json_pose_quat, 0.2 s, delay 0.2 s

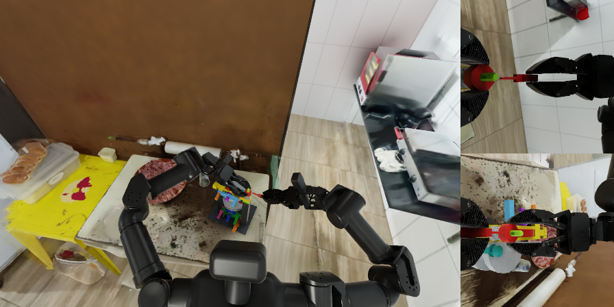R 419 -127 354, 33 80 -50, 92 -38 -1, 12. L 455 -42 331, -33 -80 -49, -92 39 -1, 32. Camera -121 26 1207, 68 1 -73, 4 -100 2
{"right": {"position": [0.419, -0.127, 0.354], "rotation": [0.281, -0.721, -0.479, -0.414], "gripper": 0.012}, "left": {"position": [0.455, -0.042, 0.331], "rotation": [0.416, 0.476, -0.721, 0.283], "gripper": 0.032}}

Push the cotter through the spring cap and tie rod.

{"right": {"position": [0.424, -0.117, 0.355], "rotation": [0.279, -0.721, -0.480, -0.415], "gripper": 0.000}, "left": {"position": [0.454, -0.040, 0.323], "rotation": [0.415, 0.481, -0.721, 0.275], "gripper": 0.000}}
